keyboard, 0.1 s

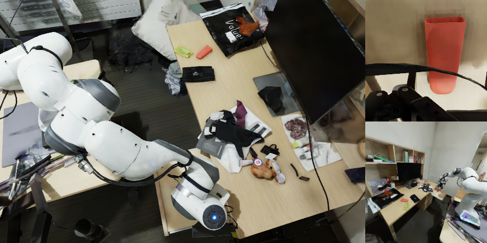R 84 1046 152, -1 96 26, -100 0 -7, 76. Camera 1024, 0 89 45, 100 0 0

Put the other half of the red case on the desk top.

> d1 f6
